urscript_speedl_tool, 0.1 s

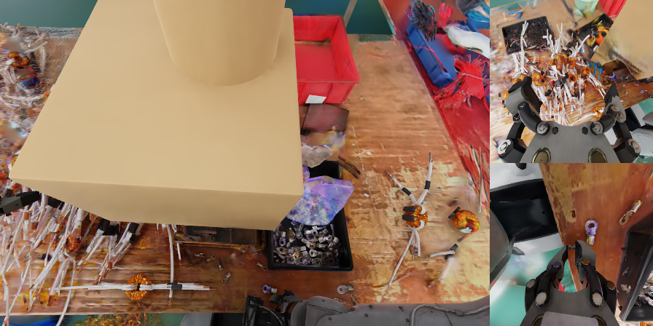R 100 777 -88, -25 97 5, 18 0 98, 12. L -424 409 154, 31 59 75, 93 -2 -37, 121. Camera 802, 1 91 42, 100 -1 0

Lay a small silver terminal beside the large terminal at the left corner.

speedl(in_tool([-0.006, -0.002, 0.023, 0.00, 0.00, 0.00]), a=5) # right
rq_move(255) # right
speedl(in_tool([0.000, 0.000, 0.000, 0.00, 0.00, 0.00]), a=5) # left
rq_move(0) # left
